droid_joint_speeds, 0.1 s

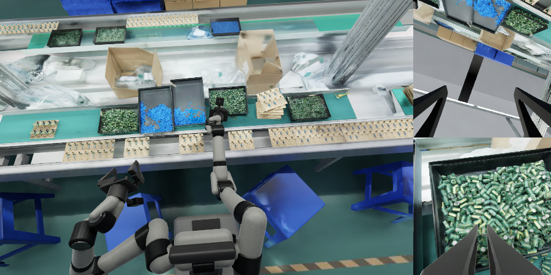R joints -23 -23 7 -80 -10 43 16, 711 -133 55, 87 -20 -46, -22 -97 1, 12. L joints 33 75 126 -134 22 -47 -84, 279 256 376, 92 1 -39, -14 94 -32, 89. Camera 38 -25 1090, 43 -2 -90, -7 -100 -2

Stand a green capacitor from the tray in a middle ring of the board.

[0.09, -0.34, 0.31, 0.01, -0.58, -0.10, -0.29, 0.86, 0.00, 0.00, 0.00, 0.00, 0.00, 0.00, 0.00, 0.01]
